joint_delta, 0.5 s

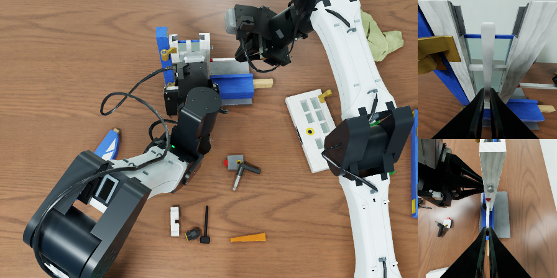R joints 14 151 156 -88 -41 -76, 478 -28 162, -5 66 -75, 100 5 -2, 3. L joints -33 110 49 40 -34 -13, 459 73 136, 95 6 -30, 6 -100 0, 8. Camera 34 36 901, 34 0 -94, 0 -100 0

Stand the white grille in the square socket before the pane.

R510522555481504512497 L500500500500500500492
